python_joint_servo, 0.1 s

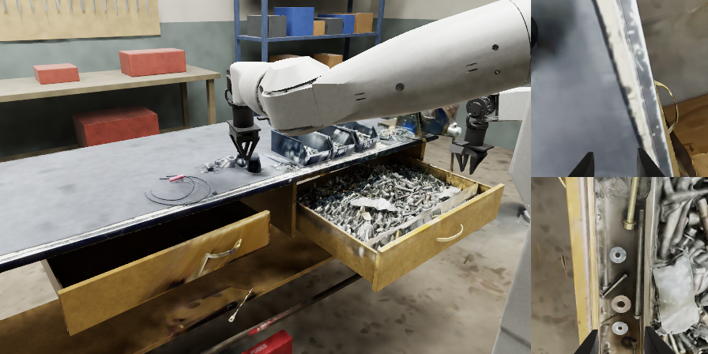R joints -9 -63 33 110 28 -33 79, 429 -340 -13, 0 1 -100, 100 1 0, 27. L joints 64 44 -69 -66 -15 4 82, 717 337 94, 3 -5 -100, -97 25 -4, 25. Camera -175 888 479, 75 -52 -40, -57 -82 0
right.servo_j([-0.164, -1.091, 0.579, 1.927, 0.481, -0.579, 1.372])
right.gripper.move(0.027)
left.servo_j([1.115, 0.777, -1.198, -1.152, -0.267, 0.070, 1.431])
left.gripper.move(0.025)

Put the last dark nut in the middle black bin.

left.servo_j([1.115, 0.799, -1.206, -1.107, -0.274, -0.008, 1.422])
left.gripper.move(0.026)
